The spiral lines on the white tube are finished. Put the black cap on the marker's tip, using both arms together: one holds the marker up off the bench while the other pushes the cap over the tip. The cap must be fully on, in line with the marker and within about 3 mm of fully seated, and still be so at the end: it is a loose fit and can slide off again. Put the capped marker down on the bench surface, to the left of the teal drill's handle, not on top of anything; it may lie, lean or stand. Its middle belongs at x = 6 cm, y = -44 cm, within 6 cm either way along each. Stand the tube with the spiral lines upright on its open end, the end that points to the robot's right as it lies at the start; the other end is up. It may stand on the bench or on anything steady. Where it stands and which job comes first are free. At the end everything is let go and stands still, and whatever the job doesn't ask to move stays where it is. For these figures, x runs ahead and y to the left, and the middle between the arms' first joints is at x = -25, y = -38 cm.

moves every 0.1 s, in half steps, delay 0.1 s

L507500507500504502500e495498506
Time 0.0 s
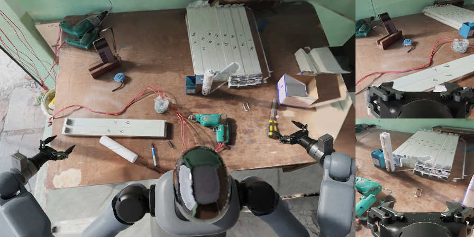C568 R622754341464558573590500544103e624725200 L370753326535557574590501456104e397729202

L531500529501516508500e482494520
L565502557502534516500e464488541
L601502578504550524500e450480561
L630506585505562531500e442470579
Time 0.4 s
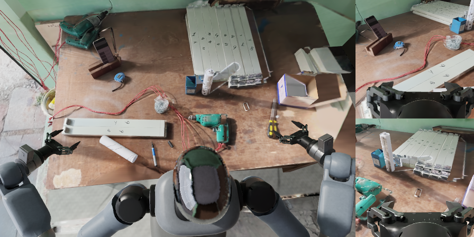C568 R622754341464558573590500544103e624725200 L378754334542560568581509442104e392726209

L655510580506574537500e438460594
L672516565508584541500e441448609
L681522544508592541500e446438621
L677532516508596543500e457426628
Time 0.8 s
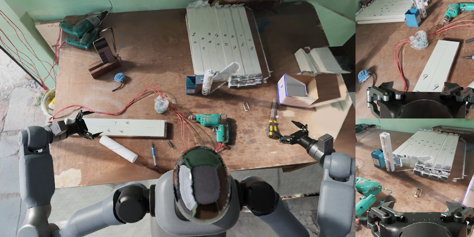C568 R622754341464558573590500544103e624725200 L410757349556571544532530410104e380717229

L662540488506600543500e471416630
L640548462504602543500e485410631
L608554440500598540500e500410625
L576550427496592538500e515404614
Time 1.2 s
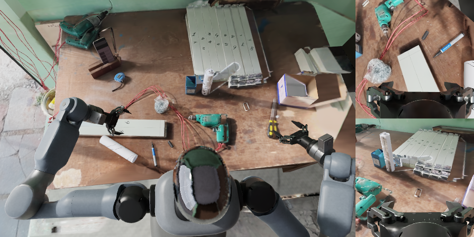C568 R622754341464558573590500544103e624725200 L440766345549587507455532417104e374700256

L545542426494586538500e526406603
L519536428493578533500e533416590
L501530434491566529500e537424572
L487522444490552523500e535438556
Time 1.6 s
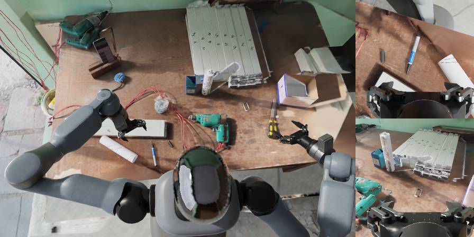C568 R622754341464558573590500544103e624725200 L446774331521596481410512459104e379681277

L488512459490538517500e528456541
L490506477495522510500e518474522
L495502491500508504500e507490507
hold
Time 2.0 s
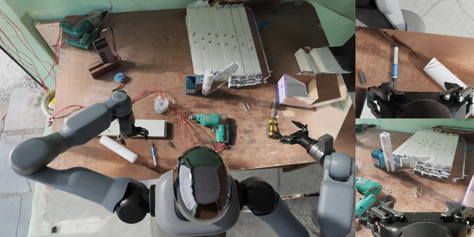C568 R622754341464558573590500544103e624725200 L444776325506596473402500480104e384673284

hold
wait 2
R498500502e504498502
R491498509500494496500e511496509
R480496518501486492500e526490523
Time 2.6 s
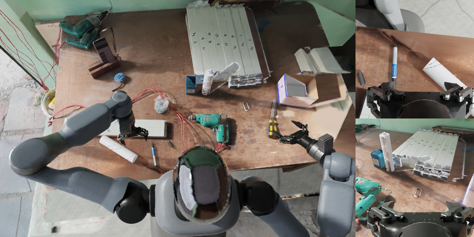C568 R622754342464558573590499544103e625724201 L444776325505596473402500481104e384673284

R473494527503480488500e537486534
R464494535504476484500e544482545
R452496541502470480500e553476557
R439496546502464476500e559470570
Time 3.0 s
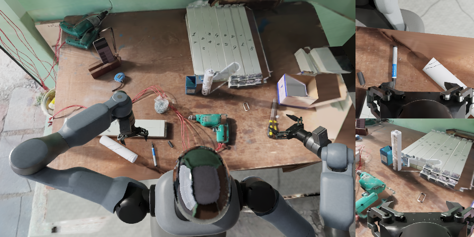C568 R616752348459560568581490558103e633721209 L444776325505596473402500481104e384673284

R429496547505458474500e560466582
R419498546507454475500e557464592
R409502545507450473500e554462606
R398508540505446470500e550458620
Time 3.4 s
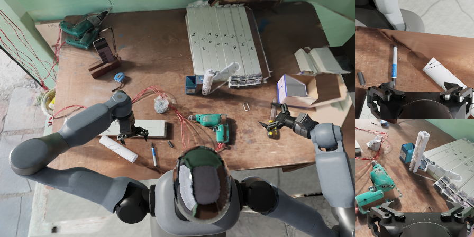C568 R601751358451566557556473579103e645714227 L444776325505596473402500481104e384673284

R388512533505440468500e541454631
R383516525507438469500e530454640
R378520518509436469500e518454644
R375526508509432469500e503456653
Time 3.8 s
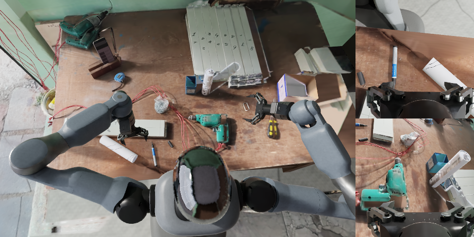C568 R577753366447576538509461592103e652705255 L444776325505596473402500481104e384673284

R374532498507430469500e488458658
R374534490509430469500e470458658
R379536482511428469500e455460654
R382540470509426469500e439466651
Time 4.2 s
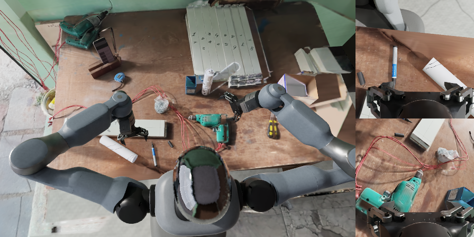C568 R551759366452586517454459579103e649696287 L444776325505596473402500481104e384673284

R387542463509428471500e425470645
R391540461511430473500e413474632
R400542456511430473500e404478621
R406542451511432475500e395484608
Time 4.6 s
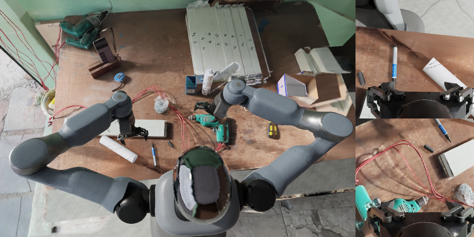C568 R527767359467594503413469539103e633690316 L444776325505596473402500481104e384673284

R412540451512434477500e392488594
R421538450512438479500e389492582
R427536451512442481500e391494568
R432532453512446483500e394498556
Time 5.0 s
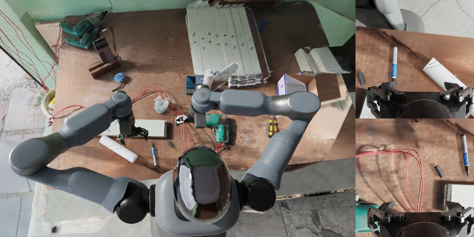C568 R508775349483599500402483491103e610688335 L444776325505596473402500481104e384673284

R438528454510450485500e399500544
R446524456509456487500e408502535
R453520463509462489500e419502526
R459516468507466493500e430502517
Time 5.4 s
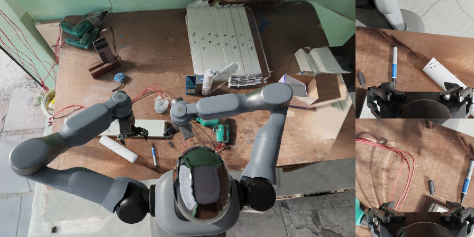C568 R495780339493600504410495457103e590687344 L444776325505596473402500481104e384673284

R468512475507474495500e444502513
R478510482505482494500e461502508
R487506487502490496500e476502504
R494504497e492502501
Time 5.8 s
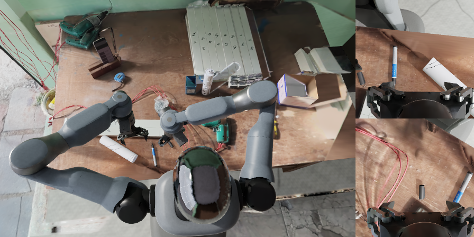C568 R489783334496600507418501442103e579688347 L444776325505596473402500481104e384673284

R500502500
hold
hold
hold
R498512500500500500460
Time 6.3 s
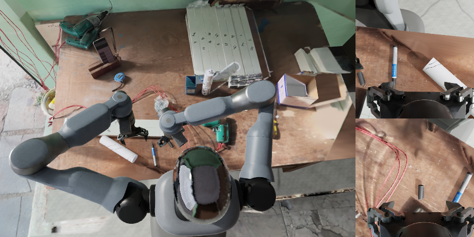C568 R488783334497600507419501442103e578688347 L444776325505596473402500481104e384673284

R496522500500502500460
R494526499498502500460e484490500
R492526499500502500460e484484500
R495522506502504500466
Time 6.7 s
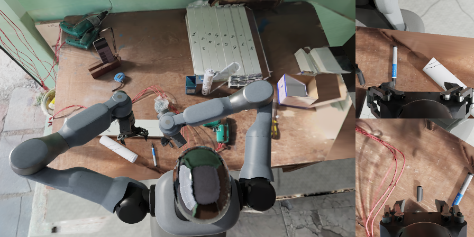C568 R487787334496600507418501442056e576688347 L444776325505596473402500481104e384673284

R496524502500502500479
R496526502500502500492
R496524500
R498516500
